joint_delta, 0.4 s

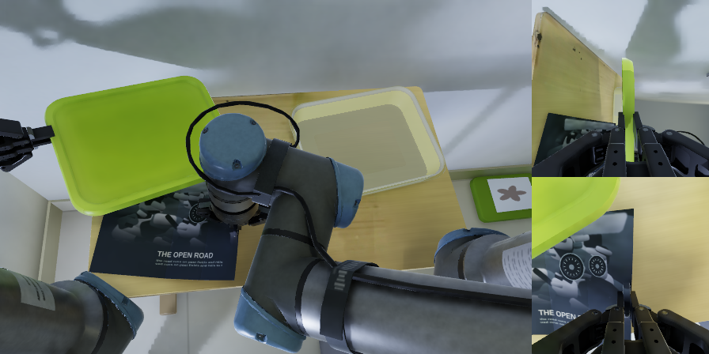R joints -24 -89 -130 -50 90 76, 282 2 75, 0 0 -100, -18 -98 0, 9. L joints -36 -99 -122 -112 36 67, 437 315 171, 35 -90 -26, 9 -24 97, 11. Camera 82 4 753, 39 -9 -92, -10 -99 5

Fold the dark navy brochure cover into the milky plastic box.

R384582567348503325491 L500500500500500500489
